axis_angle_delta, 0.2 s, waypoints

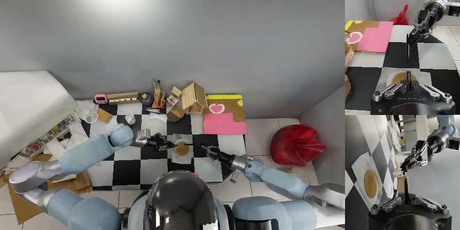R 331 -117 102, 49 87 -10, 18 1 98, 8. L 333 -5 95, 0 -75 -67, -100 0 0, 9. Camera 47 17 1197, 38 -2 -92, -4 -100 1

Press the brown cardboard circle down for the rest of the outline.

right position: 0.2 0.0 0.0; rotation: 0.83 -0.03 -0.56 0.8; gripper: 0.0
left position: 0.4 0.0 0.0; rotation: 0.06 -0.82 -0.56 0.2; gripper: 0.0
